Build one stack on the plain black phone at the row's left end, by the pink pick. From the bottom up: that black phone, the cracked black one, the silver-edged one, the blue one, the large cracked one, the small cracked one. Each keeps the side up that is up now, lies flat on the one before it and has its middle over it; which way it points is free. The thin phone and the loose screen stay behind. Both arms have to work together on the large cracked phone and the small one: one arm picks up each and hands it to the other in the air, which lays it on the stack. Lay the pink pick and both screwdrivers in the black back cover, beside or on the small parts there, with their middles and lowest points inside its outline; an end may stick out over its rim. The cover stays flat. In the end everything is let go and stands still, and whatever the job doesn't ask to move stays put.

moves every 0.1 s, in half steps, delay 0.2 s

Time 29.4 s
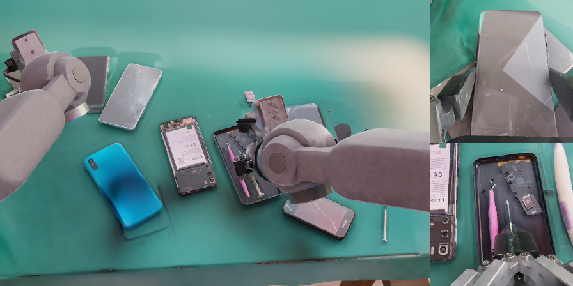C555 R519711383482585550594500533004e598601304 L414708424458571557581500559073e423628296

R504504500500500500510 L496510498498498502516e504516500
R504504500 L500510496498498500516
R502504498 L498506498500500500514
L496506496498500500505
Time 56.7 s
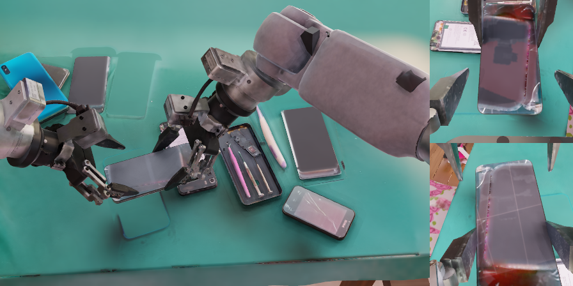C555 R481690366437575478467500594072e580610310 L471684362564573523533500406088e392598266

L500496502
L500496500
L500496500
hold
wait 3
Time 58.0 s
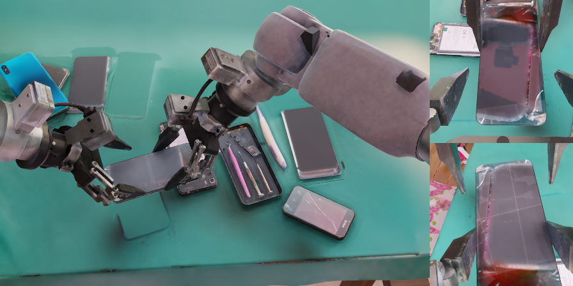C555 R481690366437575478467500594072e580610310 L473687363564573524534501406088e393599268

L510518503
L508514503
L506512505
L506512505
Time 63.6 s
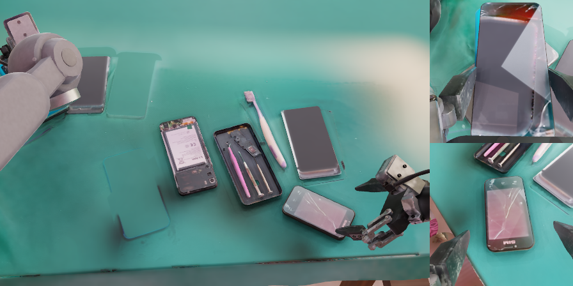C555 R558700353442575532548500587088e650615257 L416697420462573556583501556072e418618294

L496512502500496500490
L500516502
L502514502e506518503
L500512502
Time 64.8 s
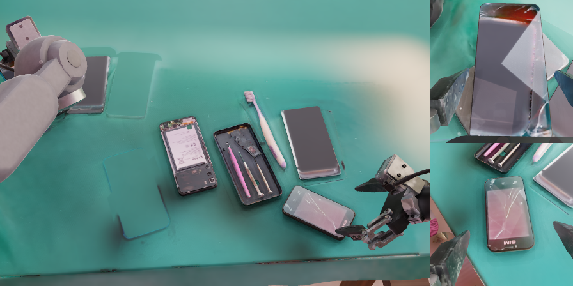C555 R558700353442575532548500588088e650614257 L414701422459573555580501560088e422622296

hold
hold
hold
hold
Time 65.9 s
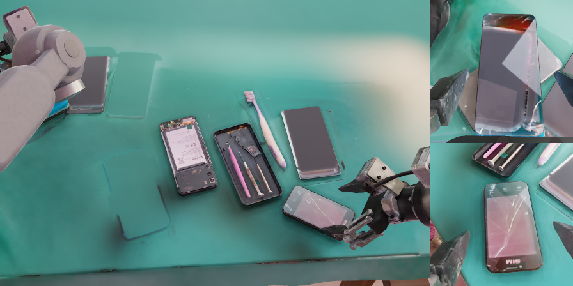C555 R552706356441574532548500588088e647615264 L416694421459573554580501560088e421619296

R498520500 L496500498
R500514500 L496500500
R500508500500500500462
R502506498500500500462
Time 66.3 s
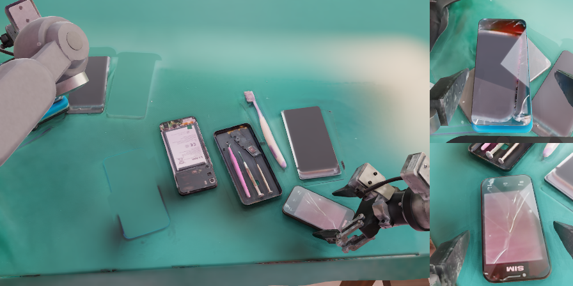C555 R550710357442575532548500588088e645616266 L418691421459573555580500559088e420617295

R502506498500500500470
R504506498500500500489
R504506498500500500489
R504506498498500500489
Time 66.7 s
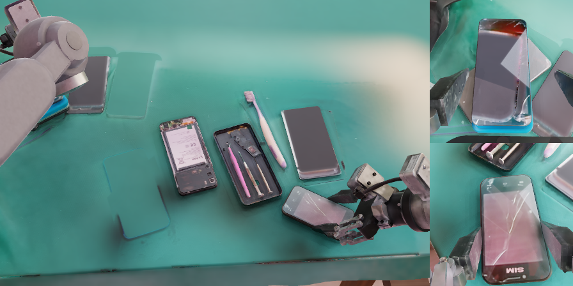C555 R550710357441574532548500588062e645616267 L418691420459573555580500560088e420617295

R504492498
R504480498
R494466501
R482456504
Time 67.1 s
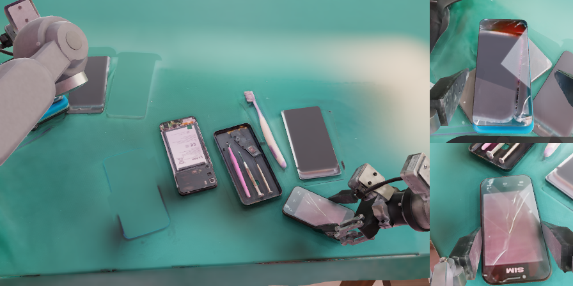C555 R551710357441575532548500588062e645616267 L417691420459573555580500560088e420617295

R475452508
R477460508
R479468508
R481472506
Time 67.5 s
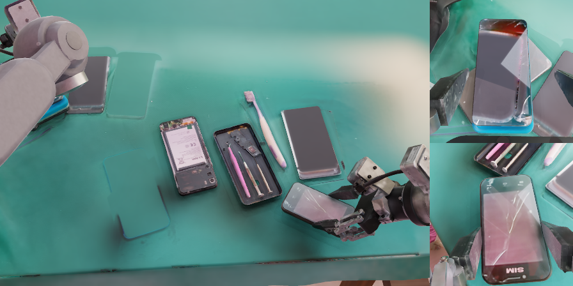C555 R549705356442575531548501587062e645615266 L418691420459573555580500560088e420617295

R483474506
R483474504
R483474504
R483474506
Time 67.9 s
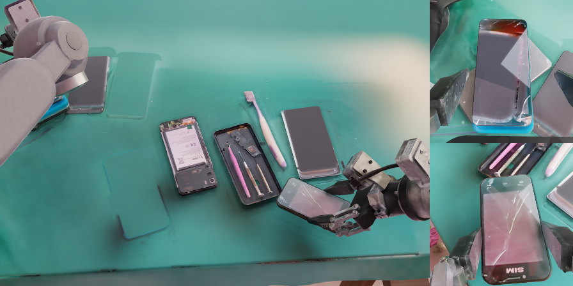C555 R547703357442575531548501587062e645614267 L418691420459573555580500560088e420617295

R487480507
R491484505
R494488503
R494488503
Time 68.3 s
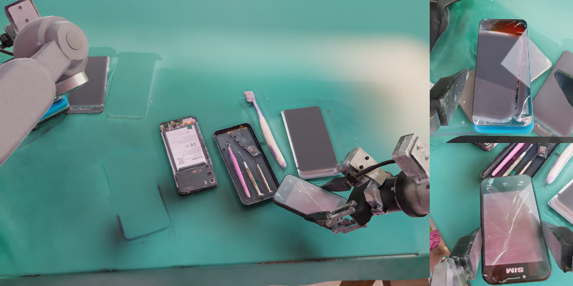C555 R545700357442575531548501588062e645613267 L418691420459573555580500560088e420617295

R496492504
R498496502
hold
hold
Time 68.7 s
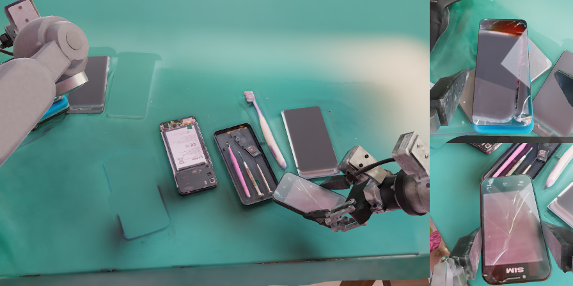C555 R545699357441575532548501588062e644613268 L418691420459573555580500560088e419617295

R476494504502492500490 L513498485500514500500
R453492505502484500490 L529496469500526500500
R435490510500476500490 L538494458500536500500
R432490513500474500490 L551494455500542500500
R430488517502474500490 L551496451500544500500
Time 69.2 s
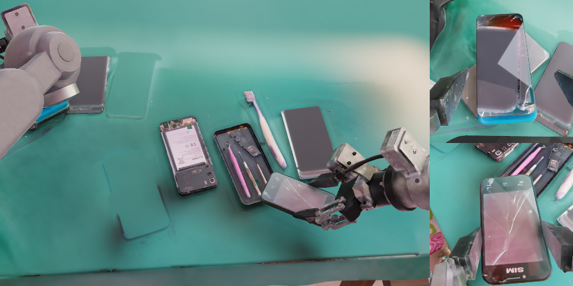C555 R538698357439574527541501591062e641612272 L420690417465573559586501550088e413615291

R430490515502474498490 L551496451500542498500
R430490515500474498490 L549496451498542498500
R428490515500474500490 L549494453500542500500
R430490517502474500490 L545494452500540500500
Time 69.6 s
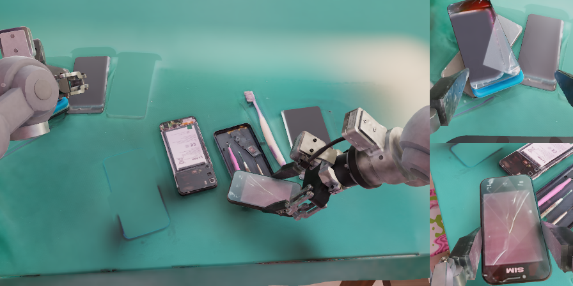C555 R524696359435574515523501597062e632611284 L429689408484573567597501522088e401612280

R430492515502474498490 L547496450498542500500
R430494515500474498490e433516552 L545494452500542500500
R428494515500474500490e429520549 L541492452500540498500
R426492515500476502490 L543496450500540498500
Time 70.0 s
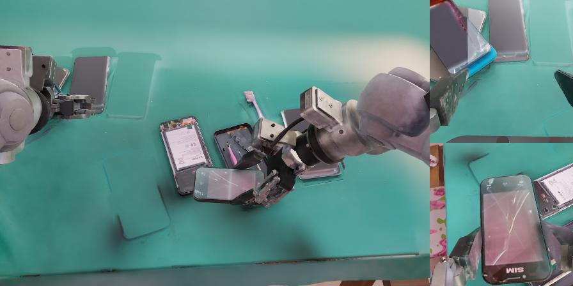C555 R510693361434575502503500600062e619609295 L437688400504573568600501493088e393609271

R428494515500476500490 L541494452500540500500
R428494515500474500490 L543496450498540500500
R430496517500474498490 L541492452500540500500
R430496517500476498490 L539492454500540500500e496474483
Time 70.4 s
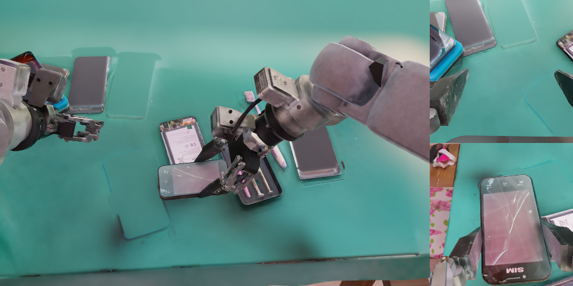C555 R495691363434574490484500599062e603612304 L446687390524573564593501464088e389607265

R428494517502476500490e393528528 L539494454500538498500e499472490
R457500512502488500490e436526514 L537494455500538500500
R483502508 L539494454500540500500
R504506504 L537492455500540500500
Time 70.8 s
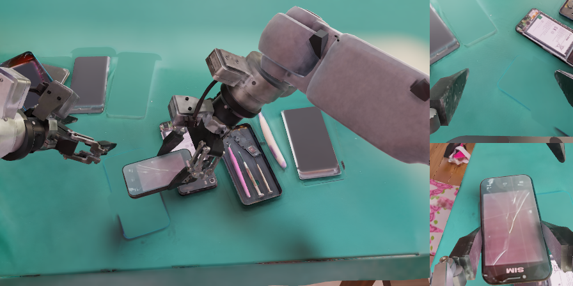C555 R483689365437575479468500595062e585614310 L453686382540573556581500442088e388604262

R506506503 L536492457500540500500
R504506500 L534492461500536500500
R504506500 L529494469500530500500
R502504500 L525496474500524500500
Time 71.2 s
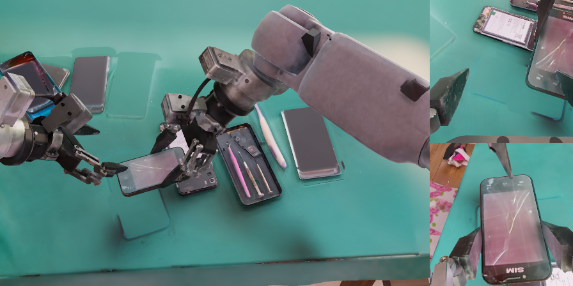C555 R480689366437574479467499594062e582615310 L463685372555573540558500419088e389602262

L511498487502512500500
L509498489502510500500
L512498483500514500500
L514496483500514500500
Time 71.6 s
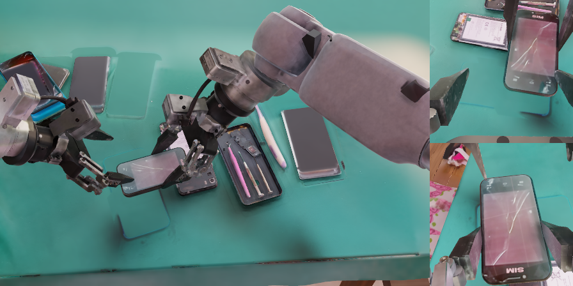C555 R480689366437574479467499595062e582615310 L467684367560573532546501411088e390601264

L511496489500510500500
L509498489500510500500
L509498489500510500500e500508502
L509498489500510500500e500510502
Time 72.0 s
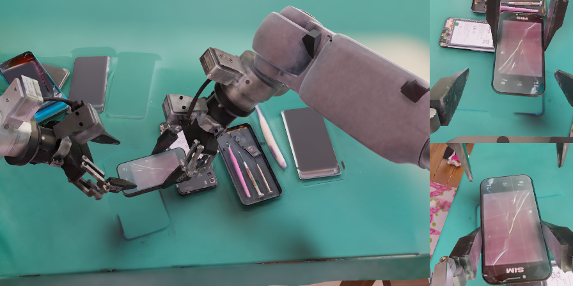C555 R480689366437574479467499595062e582615310 L469684364563573527538501408088e391600265

L509496491500506498500
L504498496
hold
hold
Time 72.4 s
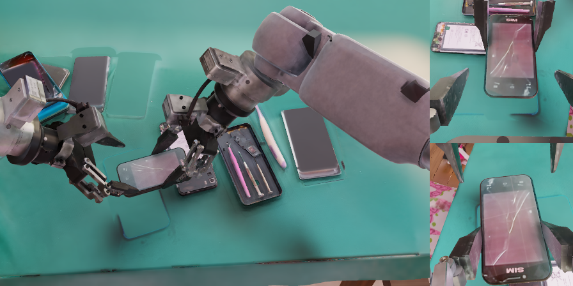C555 R480689366437574479467499595062e582615310 L471684363564573523534501406088e391601266

hold
L510510501
L518520504500502502500
L520524504
L512512503
L506512505
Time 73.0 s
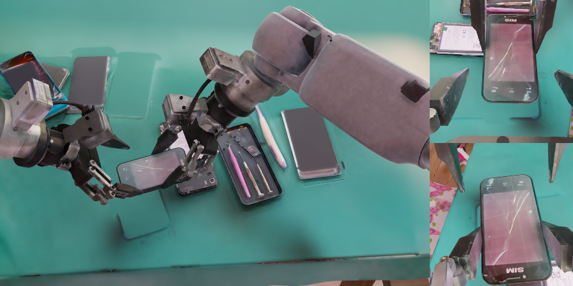C555 R480689366437574479467499595062e582615310 L473686363564574523533501406088e392602267

L506512505
L508514505
L506510505
L506510505
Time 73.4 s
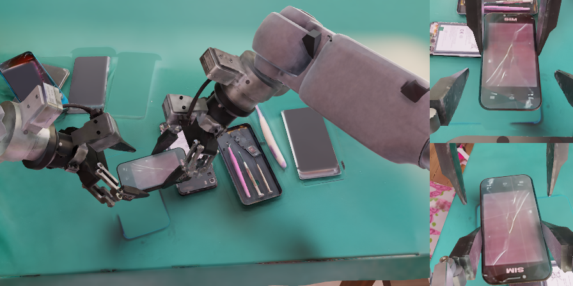C555 R480689366437574479467499595062e582615310 L474689364564574523533501406088e393603269

L506510503
L506508503
L504506502
L502502502500500502462
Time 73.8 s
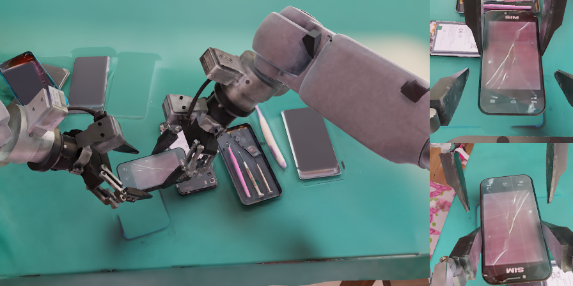C555 R480689366437574479467499595062e582615310 L475691364564574523533501406088e393603270

L500500502500500502462
L502500502502500500470
L502500502502500500488
L502500500500500500489
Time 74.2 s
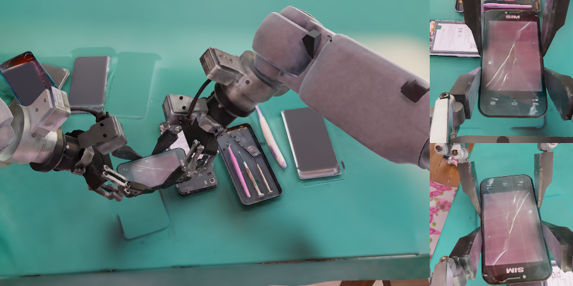C555 R480689366437575479467499595062e582615310 L476691364563574523533501406062e394603270

L500500500500500500489
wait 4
R500500500498500500527
R500500500498500500527
R500500500500498500522
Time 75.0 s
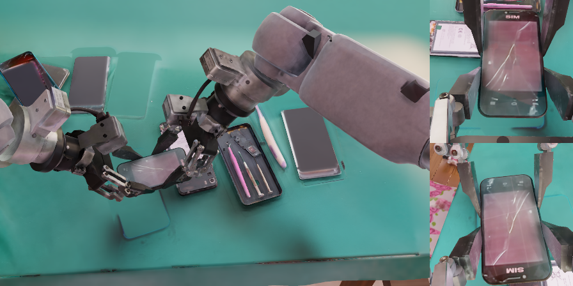C555 R480689366437574479468500595064e582615310 L476691364563574523533501406063e394603270

R500502498500498500508
hold
hold
hold
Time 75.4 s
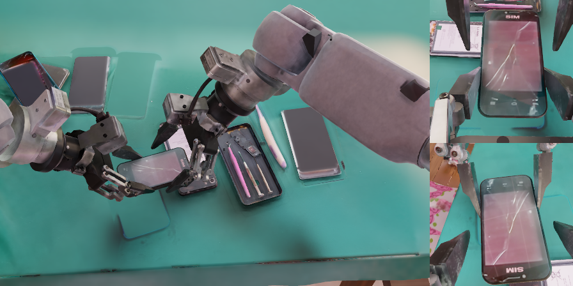C555 R480689366437574478467500595088e582615310 L476691364563574523533501406063e394603270

hold
R510482503
R520462506
R537446516 L484500517500488500490
R546442521 L469500531500474500490
R552448523 L456500540500464500490
R554450525 L458498542500462498490
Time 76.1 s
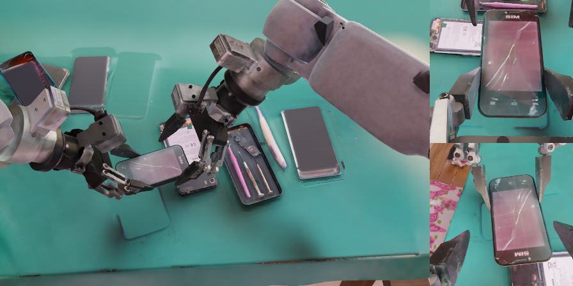C555 R485683367437574477466501594088e584613310 L474691367561574527538501408063e393604270

R554452525 L458498544500460498490
R556452526 L456500542500460500490
R534468517 L458500542500462500490
R513484511 L458498542500462498490
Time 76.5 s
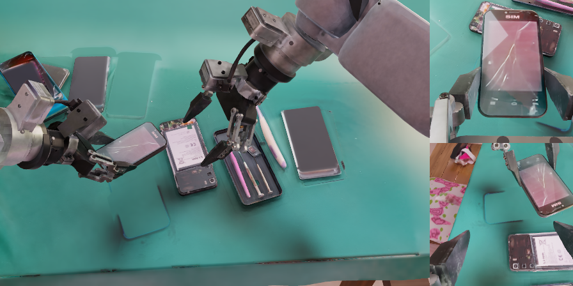C555 R494676370437575477466501594088e588609309 L465691375553574541560501420063e390605266

R500494502 L456500542500460500490
R498496500 L456502542500460500490
R498496500 L460500542502462498490
R498496500 L458500544502462500490
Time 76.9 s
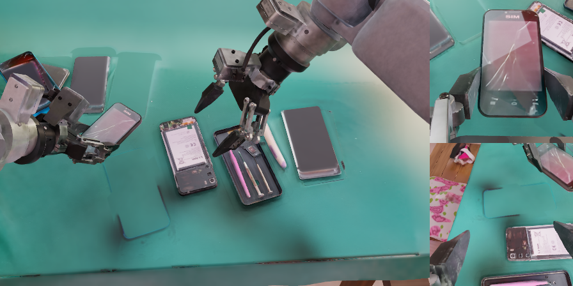C555 R499673372437575478467500594088e589608308 L454692385537574556583501444063e389607265

R498496502e498484498 L458500544500460500490
Re496482498 L459498546500460500490
R506504503 L453500546500460500490
L453500546500460500490
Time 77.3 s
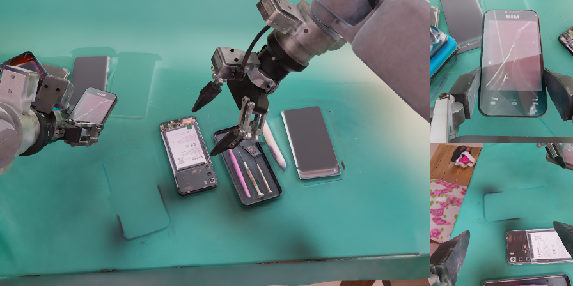C555 R498672372436574478467500594088e589607308 L445692393519574565596501470063e391609268

L453498548502460500490e527496535
L455498550502460498490e532496539
L449498549502460500490
L445498549502460500490
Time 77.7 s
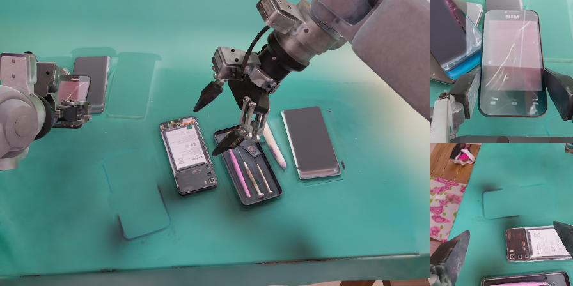C555 R499672372437574478467500594088e589606308 L436692401500574568600501499063e396610274

L449500547500460500490
L449498549500458500490
Re496486498 L449498549502458500490
Re496484498 L451502545502462500490
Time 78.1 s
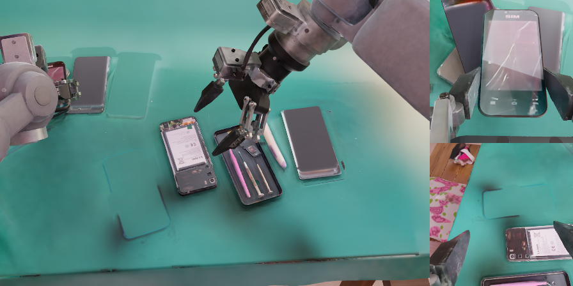C555 R499672372437574478467500594088e589606308 L427693410481574565596501527063e403611283

R504502500 L465502531502474500490
L470504523502480500490
L472510521500480500490
L476512522500480500490e536528524
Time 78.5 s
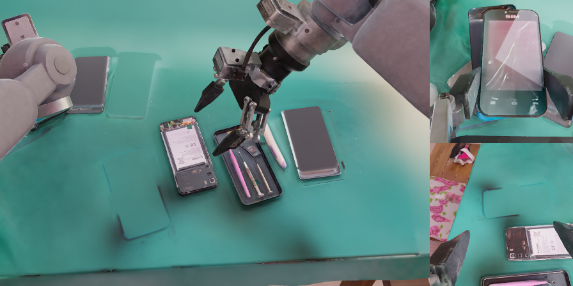C555 R499672372437575478467500594088e588604308 L420693417468573560589501546063e412614290

L480508518500484500490e530526519
L485506509500490498490
L491508505
L496512502
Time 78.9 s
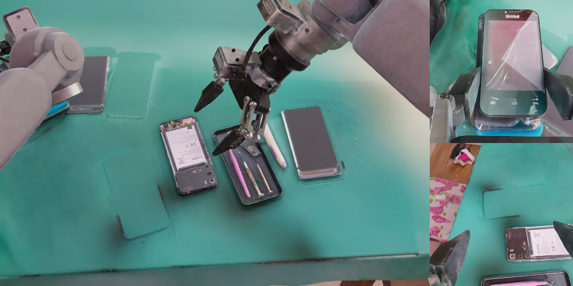C555 R499672372437574478467500594088e588604308 L416695421460573555582501557063e419619295

L498516502500498500490
L500514502
Re496488500 L500512502
Re496488500 L498510502
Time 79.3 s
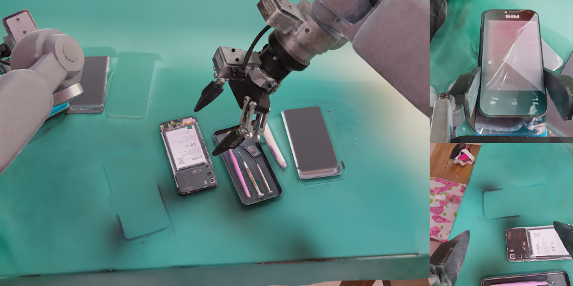C555 R499672372437574478467500594088e588604308 L415697421460573555581501559063e420620295

R504504500 L498506502500498500518
L498502502500498500518
L498502500500500500515
L498502500500500500505
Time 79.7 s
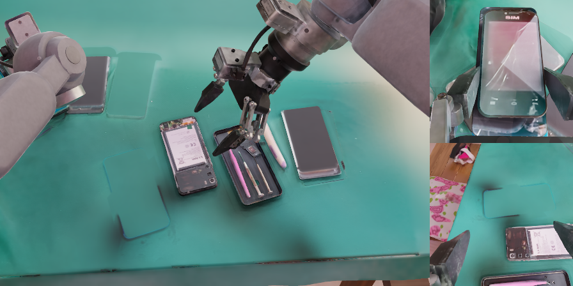C555 R499672372437575478467500594088e588603308 L415699421459573555581501559069e421621296

hold
hold
hold
hold
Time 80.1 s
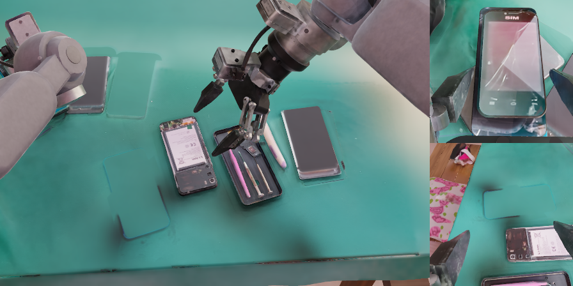C555 R499672372437574478467500594088e588603308 L415699421459573555581501559079e421621296

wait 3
L500478500
L502456498
L514434499502500500506
L526428499502500500506
L541430496500502500508
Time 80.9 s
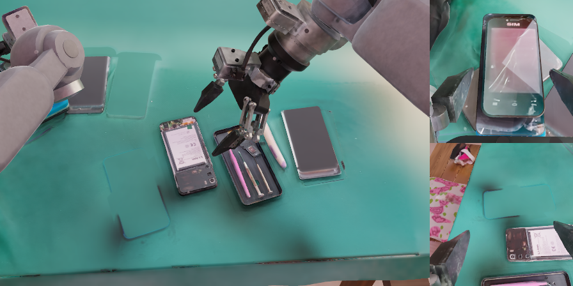C555 R499672372437574478467500594088e588603308 L415694421459573554580501560080e420619295

L543432494500502500505
L530456499e500494500
L518482502e500506500
L508504499
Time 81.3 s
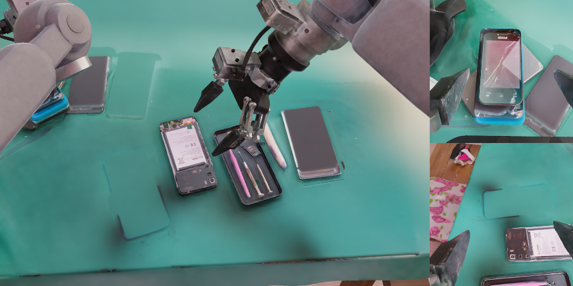C555 R499672372437574478467500594088e588603308 L420681420458573554580501560087e420613295

L502504496
hold
hold
hold
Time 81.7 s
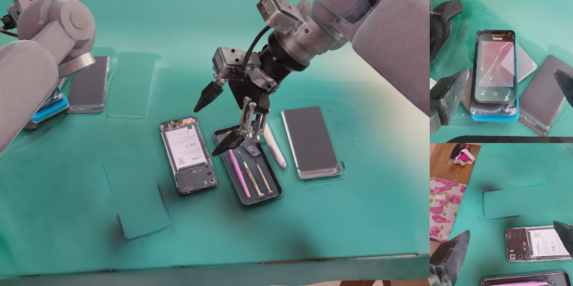C555 R499672372437574478467500594088e588603308 L422681420459573555580501559087e420614295

hold
hold
hold
hold
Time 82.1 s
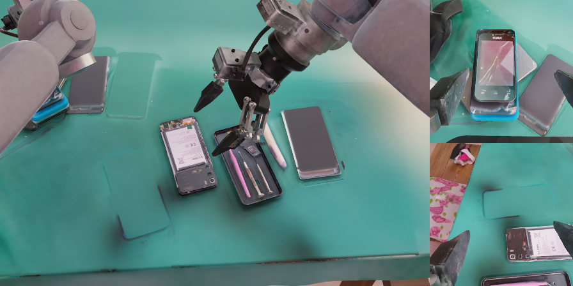C555 R499672372437574478467500594088e588603308 L422681420459573555580501559087e420614295

hold
hold
hold
hold
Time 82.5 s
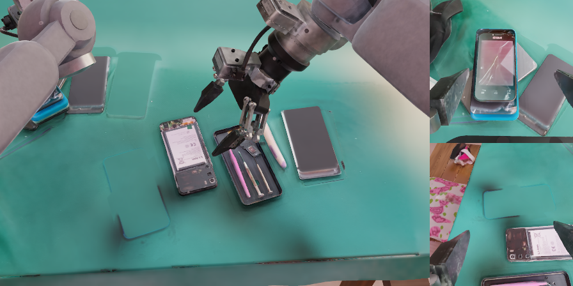C555 R499672372437574478467500594088e588603308 L422681420459573555580501559087e420614295

hold
hold
hold
hold
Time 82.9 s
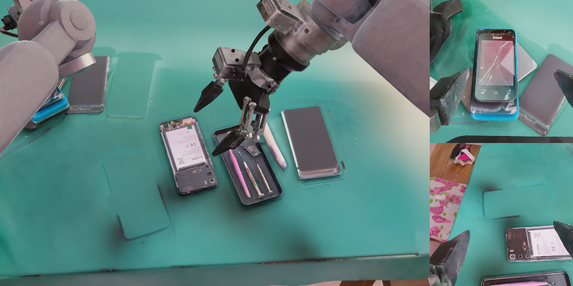C555 R499672372437574478467500594088e588603308 L422681420459573555580501559087e420614295

done
